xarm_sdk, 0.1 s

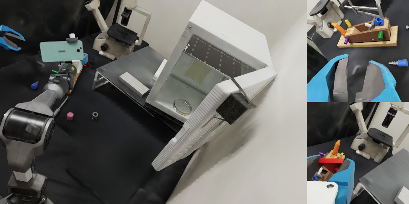R 472 15 252, 84 49 -23, 54 -75 37, 49. L 365 252 200, 78 -40 -47, -61 -63 -48, 30. Camera -174 -509 867, 74 13 -66, 47 -80 37
right.set_servo_cartesian([471.6, 15.2, 252.2, 121.8, -64.0, 91.2])
right.set_gripper_position(279)
left.set_servo_cartesian([365.0, 252.0, 200.1, -134.9, -47.8, -80.7])
left.set_gripper_position(170)

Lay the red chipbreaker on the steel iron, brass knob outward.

right.set_servo_cartesian([491.0, 56.4, 248.0, 132.1, -76.6, 82.1])
right.set_gripper_position(189)
left.set_servo_cartesian([364.9, 251.9, 200.2, -134.9, -47.9, -80.8])
